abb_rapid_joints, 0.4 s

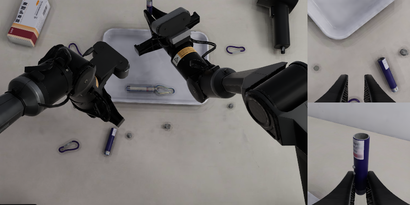R joints 33 134 -64 2 -52 -2, 480 8 80, 82 53 -20, 54 -84 -1, 12. L joints -36 95 -56 -2 50 5, 249 119 105, 9 -8 -99, -65 -76 0, 15. Camera -6 11 856, 33 -1 -94, 1 -100 1
T_ROB_R: MoveAbsJ [33.0,134.3,-63.5,1.9,-51.8,-1.7], vmax, fine, tool0;
T_ROB_R: g_MoveTo 11.6;
T_ROB_L: MoveAbsJ [-35.9,95.5,-56.4,-2.1,50.0,5.1], vmax, fine, tool0;
T_ROB_L: g_MoveTo 15.2;

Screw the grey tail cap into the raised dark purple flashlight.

T_ROB_R: MoveAbsJ [23.1,132.4,-66.9,2.3,-46.6,-2.5], vmax, fine, tool0;
T_ROB_R: g_MoveTo 6.6;
T_ROB_L: MoveAbsJ [-53.6,111.7,-70.5,5.2,50.7,-3.7], vmax, fine, tool0;
T_ROB_L: g_MoveTo 15.0;
